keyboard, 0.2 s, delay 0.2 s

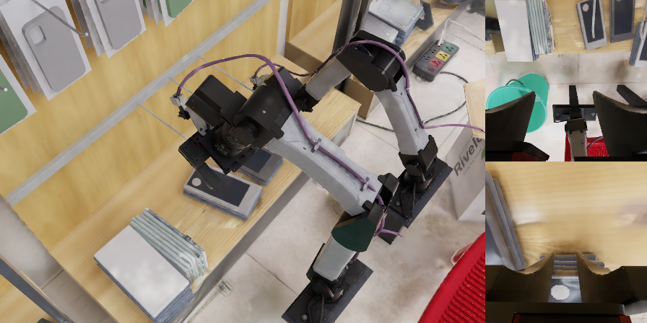R 96 1228 920, -39 84 38, 69 0 72, 33. L -39 836 519, -35 89 30, 67 1 74, 87. Camera 1274, 0 84 54, 100 0 0

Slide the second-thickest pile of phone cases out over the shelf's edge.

R> a1 r1 w1 x1
